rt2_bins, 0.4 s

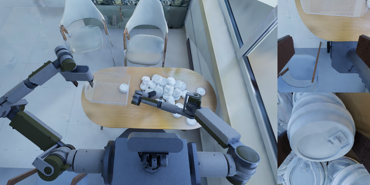R 498 -86 47, 17 -49 -85, -14 85 -51, 80. L 414 377 461, 2 1 -100, -1 -100 -1, 84. Camera -18 35 1268, 43 2 -90, 3 -100 -1

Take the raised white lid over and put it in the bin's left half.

0 128 129 132 128 128 128 137 128 128 128 128 128 128 0
